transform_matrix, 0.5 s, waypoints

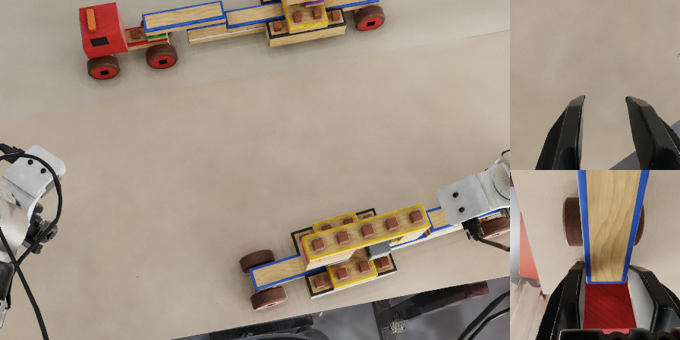R 269 -352 98, 5 -27 -96, 98 20 0, 31. L 288 282 123, 13 -11 -99, -65 -76 0, 30. Camera 70 17 929, 31 -3 -95, -10 -100 0
right matrix: -0.192 0.980 0.053 0.269 0.943 0.199 -0.266 -0.352 -0.271 -0.001 -0.963 0.098; gripper: 0.031
left matrix: 0.753 -0.646 0.128 0.288 -0.637 -0.763 -0.108 0.282 0.167 0.000 -0.986 0.123; gripper: 0.030

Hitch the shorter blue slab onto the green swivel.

right matrix: -0.198 0.980 0.027 0.265 0.949 0.199 -0.244 -0.351 -0.245 -0.022 -0.969 0.089; gripper: 0.000
left gripper: 0.029
